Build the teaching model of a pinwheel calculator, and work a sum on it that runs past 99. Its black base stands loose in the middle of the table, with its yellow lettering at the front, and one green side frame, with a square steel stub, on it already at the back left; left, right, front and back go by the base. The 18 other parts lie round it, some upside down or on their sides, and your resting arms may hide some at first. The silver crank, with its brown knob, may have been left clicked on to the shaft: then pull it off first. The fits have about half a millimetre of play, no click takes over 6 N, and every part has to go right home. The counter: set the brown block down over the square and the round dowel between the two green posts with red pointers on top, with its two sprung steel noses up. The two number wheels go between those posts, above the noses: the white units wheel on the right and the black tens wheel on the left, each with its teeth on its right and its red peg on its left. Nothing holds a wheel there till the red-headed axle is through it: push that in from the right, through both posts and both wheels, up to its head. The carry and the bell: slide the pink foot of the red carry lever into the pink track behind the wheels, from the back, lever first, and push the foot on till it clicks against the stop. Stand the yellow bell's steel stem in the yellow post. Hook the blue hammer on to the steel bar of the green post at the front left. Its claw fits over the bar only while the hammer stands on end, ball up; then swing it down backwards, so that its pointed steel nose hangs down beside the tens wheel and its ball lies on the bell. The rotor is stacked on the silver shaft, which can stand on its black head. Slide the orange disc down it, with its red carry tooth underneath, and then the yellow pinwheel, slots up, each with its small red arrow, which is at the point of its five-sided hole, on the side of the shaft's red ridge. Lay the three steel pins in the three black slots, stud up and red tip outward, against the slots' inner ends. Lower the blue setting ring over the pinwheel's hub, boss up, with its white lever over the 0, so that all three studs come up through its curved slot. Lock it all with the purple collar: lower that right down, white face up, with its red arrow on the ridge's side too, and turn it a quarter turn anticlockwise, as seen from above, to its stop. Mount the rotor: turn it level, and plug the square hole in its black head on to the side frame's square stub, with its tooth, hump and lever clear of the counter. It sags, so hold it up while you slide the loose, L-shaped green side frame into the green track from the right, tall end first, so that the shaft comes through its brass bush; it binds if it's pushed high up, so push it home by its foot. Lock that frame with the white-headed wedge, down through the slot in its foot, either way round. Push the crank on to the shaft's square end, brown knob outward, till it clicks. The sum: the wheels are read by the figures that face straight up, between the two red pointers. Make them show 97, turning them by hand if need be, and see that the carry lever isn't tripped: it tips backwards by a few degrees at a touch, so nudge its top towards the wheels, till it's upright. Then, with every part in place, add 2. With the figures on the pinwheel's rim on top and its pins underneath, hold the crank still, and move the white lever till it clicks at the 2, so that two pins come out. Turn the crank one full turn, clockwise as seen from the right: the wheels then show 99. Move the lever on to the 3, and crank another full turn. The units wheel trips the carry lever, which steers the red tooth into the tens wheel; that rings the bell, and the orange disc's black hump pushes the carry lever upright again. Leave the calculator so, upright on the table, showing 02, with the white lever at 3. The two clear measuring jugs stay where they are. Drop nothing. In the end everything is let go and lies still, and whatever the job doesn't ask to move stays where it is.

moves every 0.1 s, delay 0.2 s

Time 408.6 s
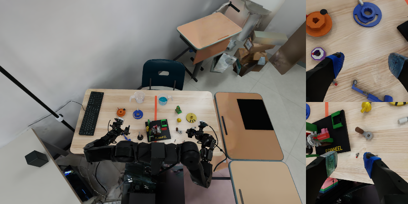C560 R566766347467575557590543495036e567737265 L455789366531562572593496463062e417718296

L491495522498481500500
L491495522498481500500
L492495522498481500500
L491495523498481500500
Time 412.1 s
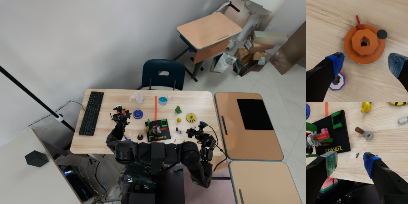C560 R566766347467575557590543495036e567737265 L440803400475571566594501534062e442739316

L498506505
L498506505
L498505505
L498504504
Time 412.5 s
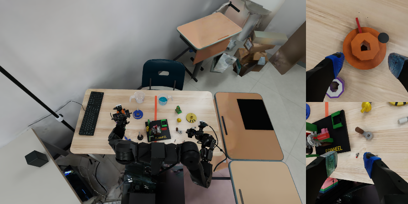C560 R566766347467575557590543495036e567737265 L440804401475570566594501534062e445739319

L498504504
L498505504
L497506504
L497505504
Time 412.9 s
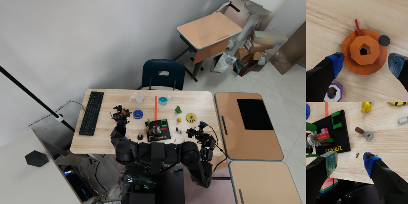C560 R566766347467575557590543495036e567737265 L439806404475570566594501534062e449738323

L497502502
L498500500
hold
hold
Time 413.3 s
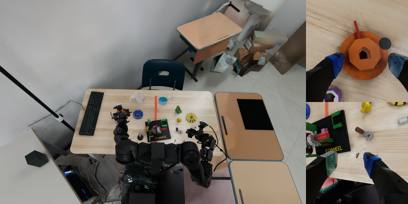C560 R566766347467575557590543495036e567737265 L439808405475571566594501534062e453736327

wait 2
L499500500500500500460
L499500500500500500460
L499500500500500500460
L499501499500500500460
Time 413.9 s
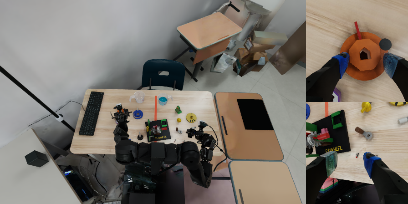C560 R566766347467575557590543495036e567737265 L439808405475570567594501534047e453736327

L499501499500500500460
L499501499500500500460
hold
hold
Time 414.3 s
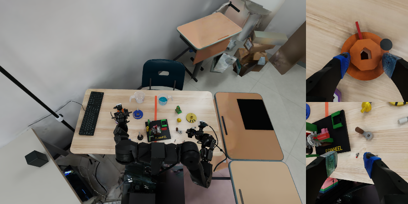C560 R566766347467575557590543495036e567737265 L439808405475570567594501534045e453736327

hold
hold
L504487498499500498490
L508474496499501496490
L524466493500504488490
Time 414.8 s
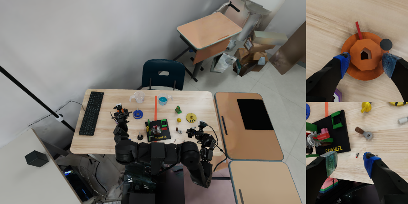C560 R566766347467575557590543495036e567737265 L439807405475571566594501534045e451736326

L538466488499506482490
L540471487498507481490
L534476488498506483490
L524482492499504488490
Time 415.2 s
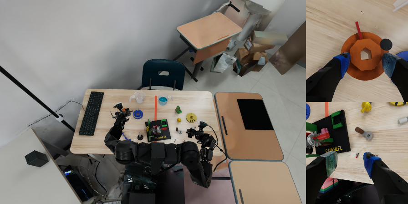C560 R566766347467575557590543495036e567737265 L446798401487576563594490532045e440737316

L527480490499504487490
L534477486497504483490
L537473485497505481490e501507486
L537473485497505481490e506510486
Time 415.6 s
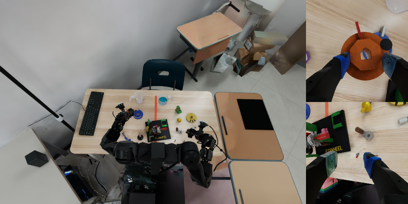C560 R566766347467575557590543495036e567737265 L459788394511580559591468527045e435736311

L537473486498504480490
L539473485497505480490
L537473484497505481490
L537473485497505481490e516513492
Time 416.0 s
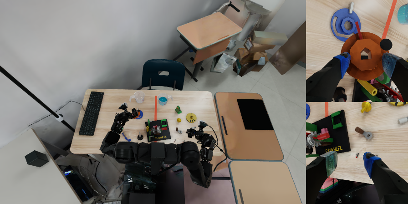C560 R566766347467575557590543495036e567737265 L473778387536578552581447524045e435738306

L538474484497505481490e521517492
L538472485497504480490
L537472484497505480490
L537472484497505480490
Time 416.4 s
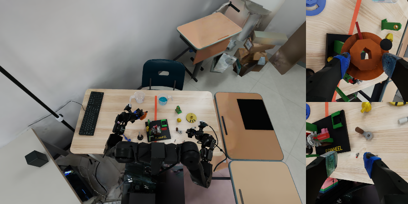C560 R566766347467575557590543495036e567737265 L487767380559569543566429523045e440742304

L537473483497505480490e528514494
L536473483497505481490e534515493
L536472484496503480490
L535472484496504480490
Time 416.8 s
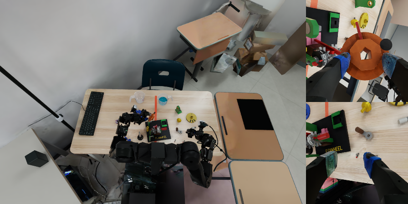C560 R566766347467575557590543495036e567737265 L499758373576555534549416523045e446746302

L536472483496505480490
L536473483497505480490e538507492
L522483489499503488490e529505494
L507492498500500495490
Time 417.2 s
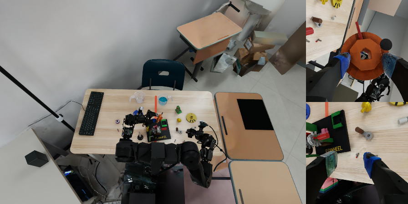C560 R566766347467575557590543495036e567737265 L514746366592531525524407528045e457750299

L498497502
L498498501
L498498501
L499498501
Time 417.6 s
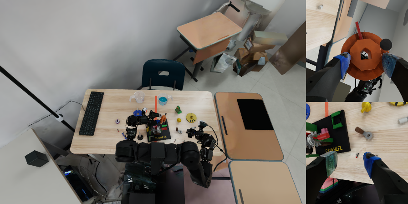C560 R566766347467575557590543495036e567737265 L518744364594524523517406529045e464751298

L499498501
hold
hold
hold
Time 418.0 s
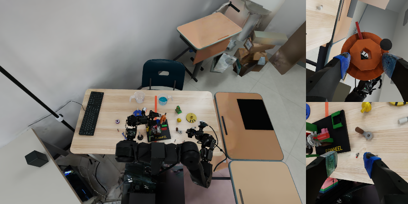C560 R566766347467575557590543495036e567737265 L518743364594524523517406529045e464751298

hold
R496498501505498500509
R493497502509496501509
R489497502512494502505
R487496503515492502500
R486497502516492502500
R487498502515492502500
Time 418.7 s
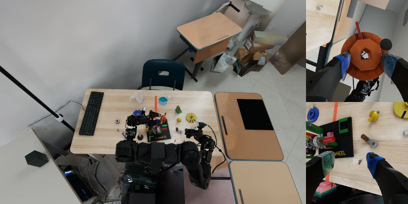C560 R562764349461566564590543509045e564737263 L518743364594524523517406529045e464751298

R486498502515492502500e498496493
R486498503515492502500e502495494
R486499501514491502500
R486498502515491502500
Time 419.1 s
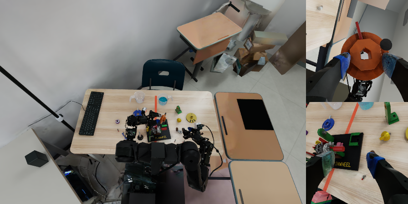C560 R556761351452548574586541530045e562736260 L517743364594524523517406529045e464751298

R486497503516492502500
R485501499514490501500
R485500500514490502500e531484510
R486500500514490501500e524491514
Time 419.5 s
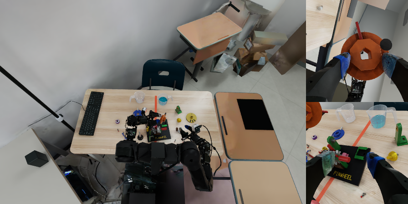C560 R550758353442528577581532549045e569732259 L517743364594524523517406529045e464751298

R487500501514491501500
R487498503515492502500
R487497503515492502500
R487497503515491501500
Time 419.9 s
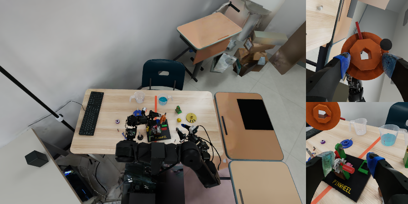C560 R544756353432510572572521566045e578729265 L517743364594524523517406529045e464751298

R487497503515491501500e507506523
R487498503515491502500e508505525
R487499503515491501500
R488498504516492501500
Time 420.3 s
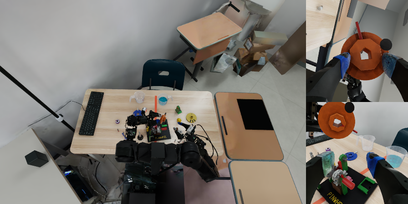C560 R539754354424494565564507576045e579732271 L517743364594524523517406529045e464751298

R494499503509496501500
R493500503507496501500e505500517
R491499502510495501500e506499521
R493498503510495500500
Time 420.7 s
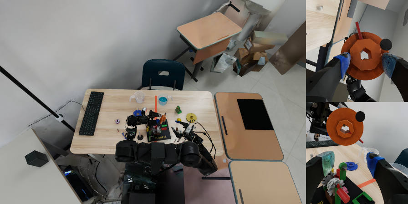C560 R534753355417480552555491583045e579735280 L517743364594524523517406529045e464751298

R496501501505497499500
R496500501505497500500
R493499501507496501500
R492498503508496501500
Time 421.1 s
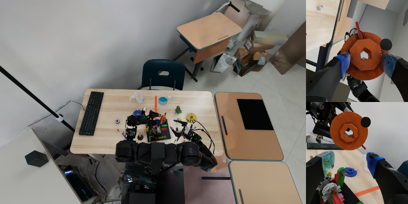C560 R532752355414475545550482585045e580735287 L517743364594524523517406529045e464751298

R493499502508496501500e498501516
R496500501504498501500e501499511
R498501500
hold
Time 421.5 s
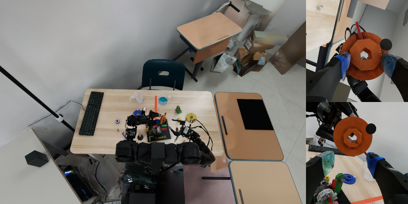C560 R529751355412469537545473585045e579737292 L517743364594524523517406529045e464751298

hold
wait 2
R498500501
R495499502
R493497503
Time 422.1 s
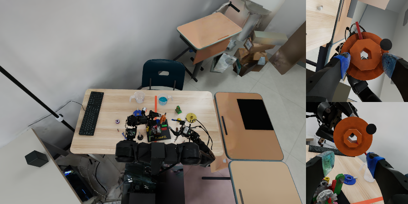C560 R529751355412469537545473585045e579737292 L517743364594524523517406529045e464751298

R492496503
R492496503
R492495503
R492495504
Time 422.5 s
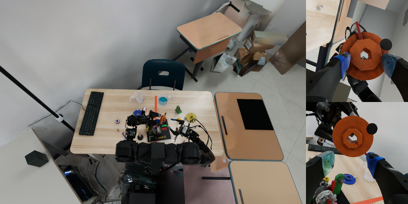C560 R527751356412470537545473585045e579737292 L517743364594524523517406529045e464751298

R492495504e502498506
R492495504e502498506
R492497502
R493496503
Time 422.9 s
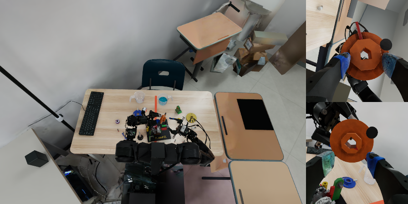C560 R524749358413469537546474585045e579737293 L517743364594524523517406529045e464751298

R493496503
R493496503
R492496503
R491495503
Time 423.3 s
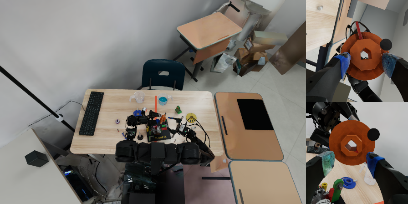C560 R522749359412470537545473585045e579737294 L517743364594524523517406529045e464751298

R492495503
R495496502
R497497501
R498498501
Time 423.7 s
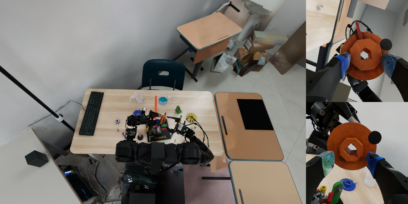C560 R520748359412470537545473585045e578737294 L517743364594524523517406529045e464751298

R498498501
R498498501
R498498501
hold
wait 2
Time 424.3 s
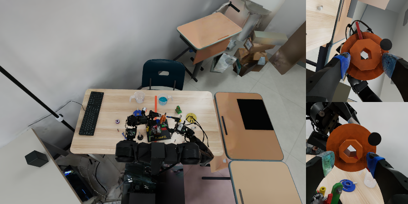C560 R520748360412470537545473585045e578737295 L517743364594524523517406529045e464751298

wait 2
R500500500501500500460
R500500500501500500460
R501501500500500500469
R500500500500500500469
R500500500501500500469
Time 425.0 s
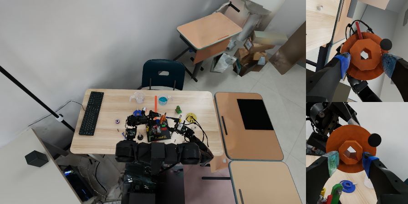C560 R519747360412469537545473585032e578738295 L517743364594524523517406529045e464751298

hold
hold
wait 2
L500500499500500500514
L500500500500500500512
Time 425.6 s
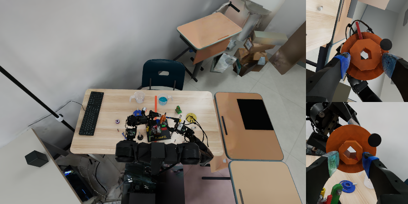C560 R519747360412469537545473585032e578738295 L517743364594524524517406529045e464751298

L500500500500500500509
hold
hold
hold
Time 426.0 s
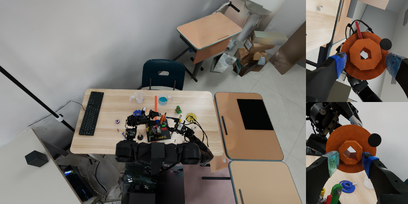C560 R519747360412469537545473585032e578738295 L517743364594524524517406528056e464751298

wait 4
L487497497
L473493494
L464497493502499505500
L463501493504498509500e484498492
L464502493505499510500e486498492
L465506494506498513500
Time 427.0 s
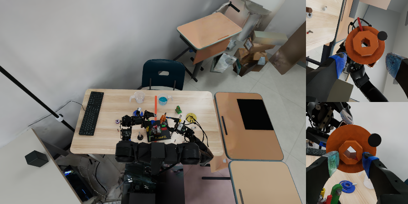C560 R519747360412469537545473585032e578738295 L507741362593527524521406527056e458750296

L464511495508498516500
L477508495505499511500
L477509495505498512500
L471511494507499515500
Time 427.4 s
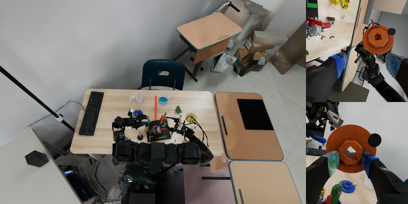C560 R519747360412469537545473585032e578738295 L496743360588539528535408519056e452749293

L477508496505499511500
L477508496505499512500
L471511494507499516500e480489483
L478508495504499511500e482490486
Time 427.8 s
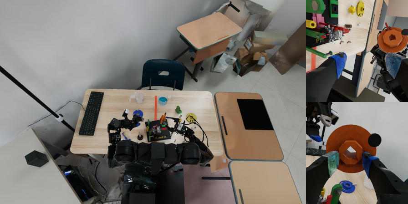C560 R519747360412469537545473585032e578738295 L487747358580550533549414513056e446747290

L478508494504499511500
L471510494507499515500
L478508496505498511500
L478508495505498511500
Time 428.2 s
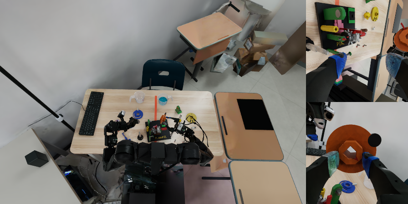C560 R519747360412469537545473585032e578738295 L477751355569561539565424506056e440743284

L470510494507499515500e490487480
L478507495504499511500e489488485
L481507495503499510500
L478507496506499512500
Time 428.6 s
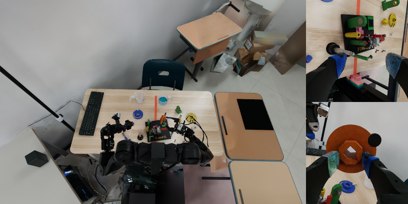C560 R519747360412469537545473585032e578738295 L468755354556569546577436501056e438740277

L477508495505499511500
L488505496502499506500
L490504497502499505500
L489504498503500506500e497493492
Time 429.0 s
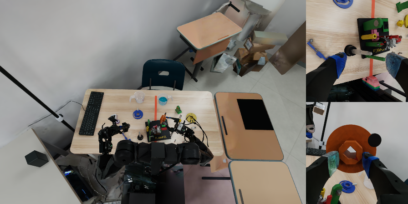C560 R519747360412469537545473585032e578738295 L460758352546572551585447498056e437737273

L488504498502499506500e497493492
L490504497501499505500
L492503498502500504500
L492502498502500504500
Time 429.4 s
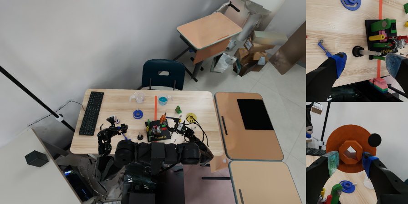C560 R519747360412469537545473585032e578738295 L457760351540574554588453497056e436735270

L492503498502499504500
L492503498502499504500
L495502499
L498501500
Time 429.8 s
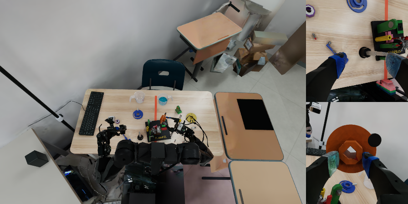C560 R519747360412469537545473585032e578738295 L454761351536574556591459496056e437735269

hold
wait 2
R495503499497501496490
R491505498494502492490
R487505495492502489490
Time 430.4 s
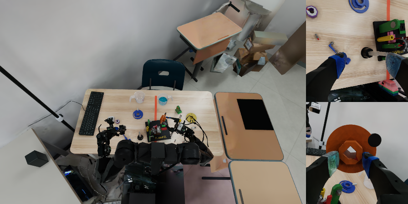C560 R519747360412469537545473585032e578738295 L453761351535574557592460496056e437735268

R485505495491502487490
R482506494490501486490
R482506493490501486490
R482505493490501486490
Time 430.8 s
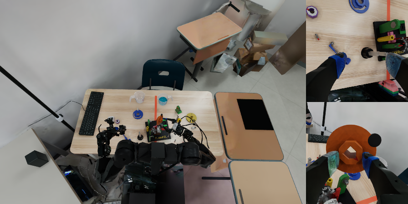C560 R513752359410491543544476587032e580736291 L453762351535574557592460496056e437735268

R482505493489501486490e505495501
R482505494490502486490e503497504
R481506493491501486490
R481505493490501486490
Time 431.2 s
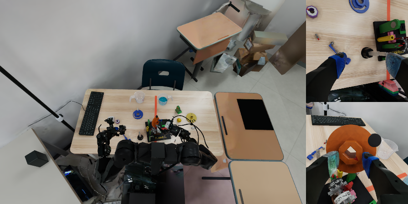C560 R505756357412517545542482589032e581735289 L453762351535574557592460496056e437735268

R480504494490501487490
R479503494490501487490
R480505494490502487490
R480504493491502487490
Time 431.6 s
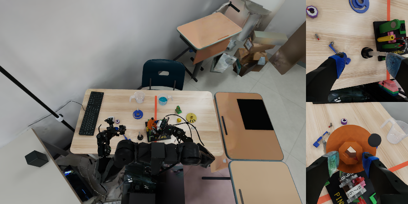C560 R499760355419540543541486590032e579737292 L453762351535574557592460496056e437735268

R480505493490501487490
R480504494490501487490
R481505495490502486490
R481507494489502486490
